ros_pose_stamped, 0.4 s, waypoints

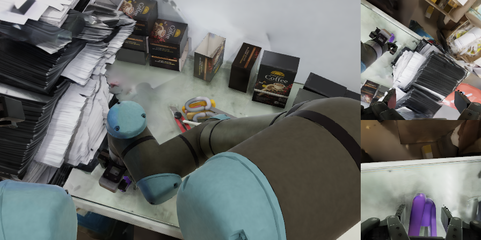R 466 78 21, 16 10 -98, 63 76 18, 57. L 373 262 441, 51 -3 -86, 1 100 -3, 88. Camera -22 74 893, 58 -17 -80, -28 -96 0
right_pose: {position: {x: 0.4655, y: 0.0776, z: 0.0207}, orientation: {x: 0.338, y: 0.936, z: 0.075, w: 0.057}}
right_gripper: {position: 0.0575}
left_pose: {position: {x: 0.3734, y: 0.2624, z: 0.4406}, orientation: {x: -0.001, y: 0.964, z: -0.016, w: 0.265}}
left_gripper: {position: 0.0876}

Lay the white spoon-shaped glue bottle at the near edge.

right_pose: {position: {x: 0.4592, y: 0.0672, z: 0.0760}, orientation: {x: 0.339, y: 0.936, z: 0.074, w: 0.056}}
right_gripper: {position: 0.0571}
